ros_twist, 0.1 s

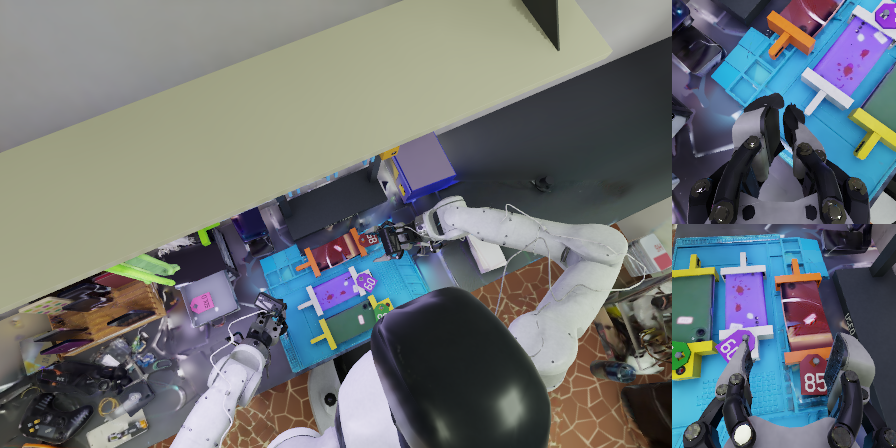R 364 -98 126, 15 87 -47, 99 -14 6, 74. L 317 195 127, 52 -58 -63, -77 -64 -5, 0. Camera 190 89 1228, 24 -11 -96, -41 -91 0

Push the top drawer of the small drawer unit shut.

right_twist: {linear: {x: -0.082, y: 0.160, z: -0.112}, angular: {x: -1.15, y: 0.16, z: 0.15}}
right_gripper: {position: 0.083}
left_twist: {linear: {x: -0.010, y: 0.275, z: 0.011}, angular: {x: -0.44, y: -0.42, z: 0.87}}
left_gripper: {position: 0.000}
